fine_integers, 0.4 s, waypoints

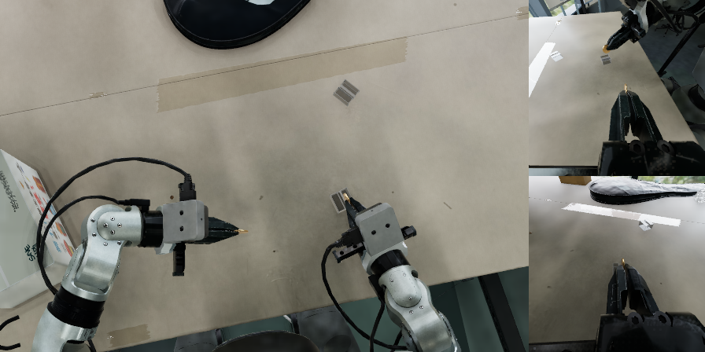R 230 -170 47, 87 19 -46, 22 -97 1, 2. L 229 7 78, -18 -88 -44, -98 19 2, 1. Camera 113 -14 1008, 19 -4 -98, -23 -97 0
22984,-16983,4713,-25767,-2973,-15718,163,22949,695,7828,13677,-16412,8309,136

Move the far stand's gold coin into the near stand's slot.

22563,-16921,4293,-25895,-2880,-15510,0,22931,709,7791,13731,-16396,8370,0
